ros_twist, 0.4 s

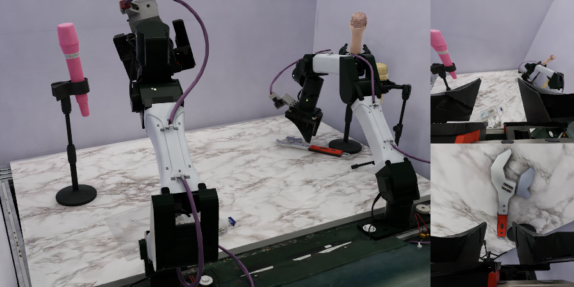R 470 -372 53, 14 15 -98, 62 -79 -3, 59. L 220 218 438, 90 -36 25, -42 -88 23, 87. Camera -772 567 671, 83 -40 -39, -43 -90 0

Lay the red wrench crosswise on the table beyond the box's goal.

right_twist: {linear: {x: 0.003, y: -0.001, z: -0.024}, angular: {x: -0.01, y: 0.00, z: 0.02}}
right_gripper: {position: 0.058}
left_twist: {linear: {x: 0.000, y: 0.000, z: 0.000}, angular: {x: 0.00, y: 0.00, z: 0.00}}
left_gripper: {position: 0.087}
